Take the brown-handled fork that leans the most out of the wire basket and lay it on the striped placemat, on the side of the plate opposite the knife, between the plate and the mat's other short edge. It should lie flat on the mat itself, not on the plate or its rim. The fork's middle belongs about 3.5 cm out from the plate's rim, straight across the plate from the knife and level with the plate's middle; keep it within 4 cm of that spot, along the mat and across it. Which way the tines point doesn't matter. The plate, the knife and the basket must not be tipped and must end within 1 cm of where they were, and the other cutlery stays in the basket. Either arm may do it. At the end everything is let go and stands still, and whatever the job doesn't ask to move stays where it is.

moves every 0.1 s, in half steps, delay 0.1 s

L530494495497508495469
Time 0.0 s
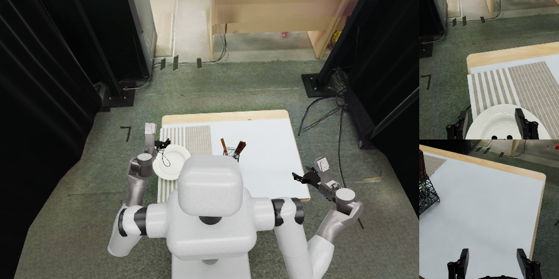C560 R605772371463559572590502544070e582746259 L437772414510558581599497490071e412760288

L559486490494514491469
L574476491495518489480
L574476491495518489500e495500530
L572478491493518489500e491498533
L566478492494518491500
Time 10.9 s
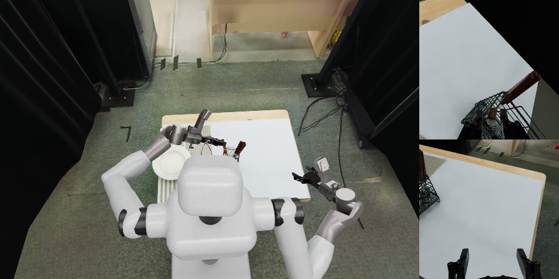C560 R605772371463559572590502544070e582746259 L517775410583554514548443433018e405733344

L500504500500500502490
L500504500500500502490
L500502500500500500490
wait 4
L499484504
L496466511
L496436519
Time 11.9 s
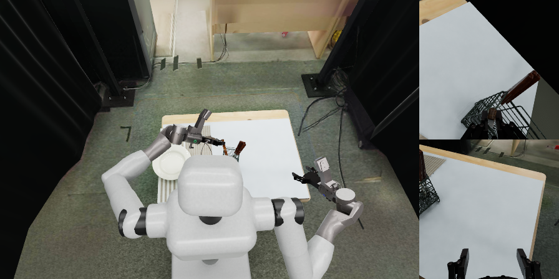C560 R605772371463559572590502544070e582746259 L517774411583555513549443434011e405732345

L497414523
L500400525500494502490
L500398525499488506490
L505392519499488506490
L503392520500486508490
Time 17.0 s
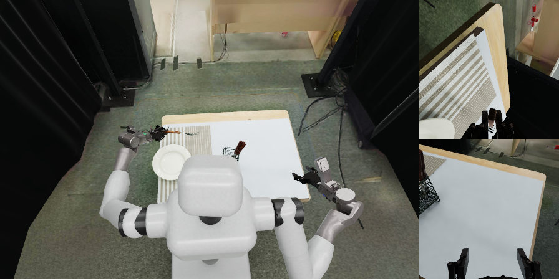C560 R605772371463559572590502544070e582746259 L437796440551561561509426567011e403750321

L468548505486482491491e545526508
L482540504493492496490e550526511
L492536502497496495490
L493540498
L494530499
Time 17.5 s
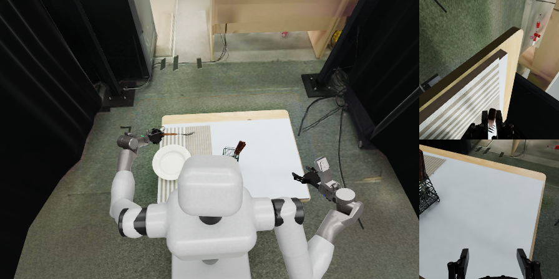C560 R605772371463559572590502544070e582746259 L431807441548563561500430572011e410753323

L498524500e529512508
L498520500e532514507
L502516500
L498516499
L498516500
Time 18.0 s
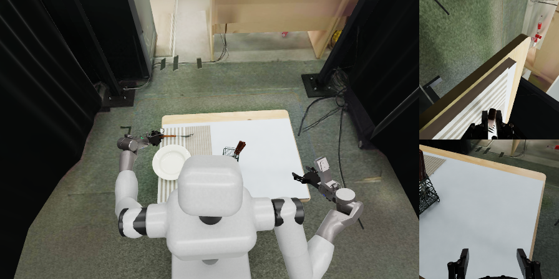C560 R605772371463559572590502544070e582746259 L430811441548563561500431572011e413754325

L498516500
L501512498e513504503
L503508497e513506501
L503506497
L503506495
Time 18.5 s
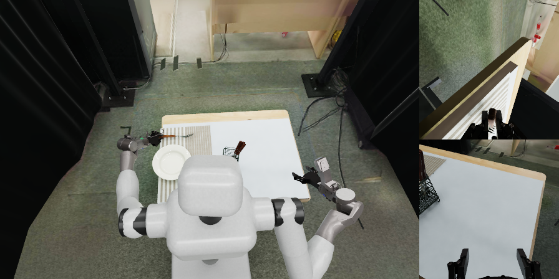C560 R605772371463559572590502544070e582746259 L429812442548563561500430572011e415754326

L503506495
L503506495
L503504497
L501504498
L501504498
L500504498
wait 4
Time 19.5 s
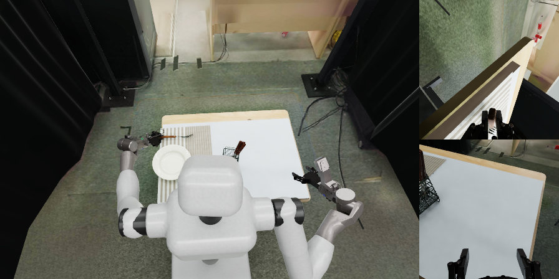C560 R605772371463559572590502544070e582746259 L429813442548563561500431572011e415754326

L500500500500498500514
L500500500500498500510
L502498500500500500507
L500496502
L500496502
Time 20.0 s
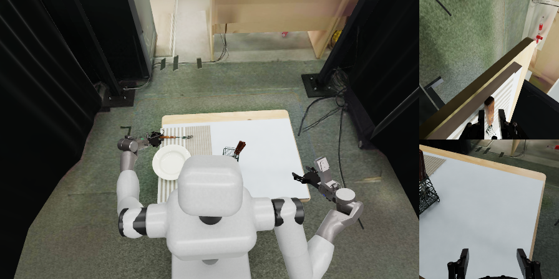C560 R605772371463559572590502544070e582746259 L429813441548564561500431572020e415754325

L500496502
L497486497
L492480492
L484466485
L479456480
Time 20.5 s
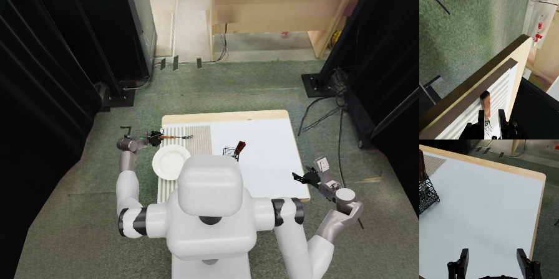C560 R605772371463559572590502544070e582746259 L429809440548564560500431573020e414755323

L476436477502498501540e504514474
L473424472502498501540e507514476
L476414475501498498538
L475416473502500500519
L480450486502500501508
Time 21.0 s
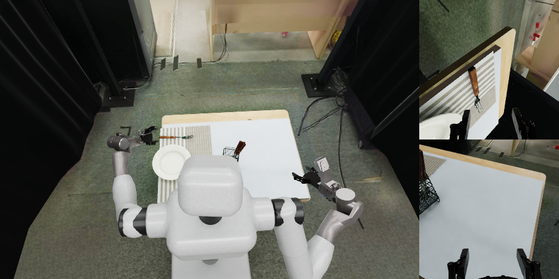C560 R605772371463559572590502544070e582746259 L424790433548563561500431572069e414757318

L489486496
L497502497
hold
hold
hold
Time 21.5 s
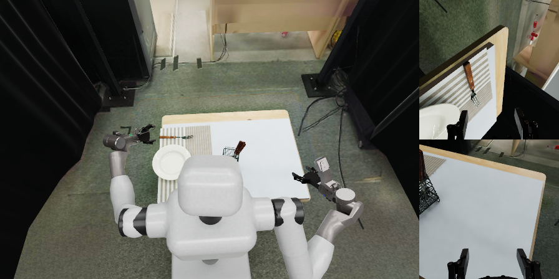C560 R605772371463559572590502544070e582746259 L423788432548563561500430572070e412757317

hold
hold
hold
hold
hold
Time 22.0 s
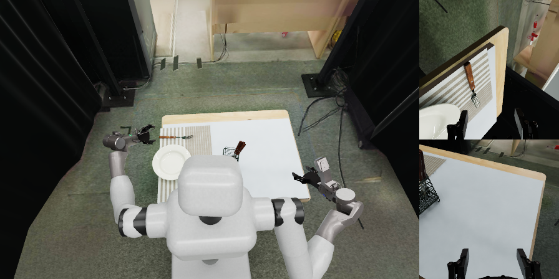C560 R605772371463559572590502544070e582746259 L423788432548563561500431572070e412757317

hold
hold
hold
hold
hold
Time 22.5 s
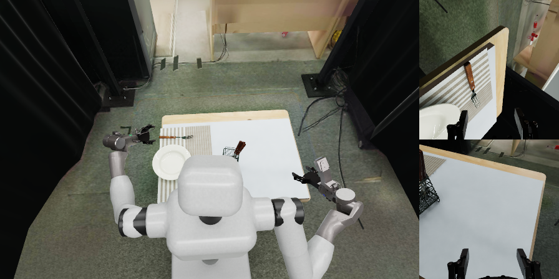C560 R605772371463559572590502544070e582746259 L423788432548563561500431572070e412757317

done
